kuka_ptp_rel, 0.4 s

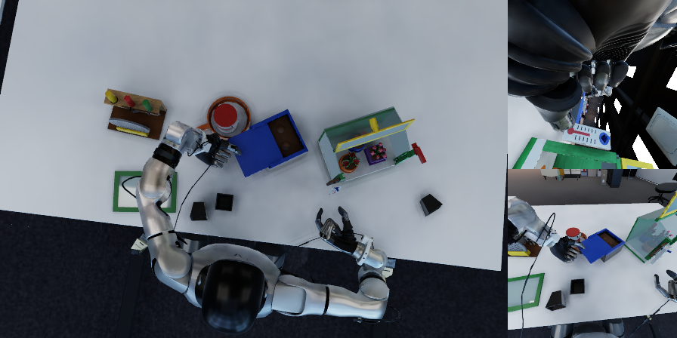R joints -11 -85 81 10 -85 80 -80, 219 -208 62, 95 29 7, 29 -96 3, 39, tips -14 -71 135, -14 -123 132, 0 -81 80, 14 -82 76, 29 -85 72. L joints -68 40 -65 45 -100 78 -15, 320 55 56, -4 -100 -7, 3 7 -100, 27, tips -7 73 134, -10 112 132, -1 80 80, 14 84 74, 31 84 74. Camera 85 -33 1461, 14 3 -99, 20 -98 0

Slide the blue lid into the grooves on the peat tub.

R: GRIP(40.4)
L: PTP_REL {A1 -0.82, A2 1.45, A3 -3.05, A4 0.91, A5 6.96, A6 -0.73, A7 -9.86}
L: GRIP(32.4)
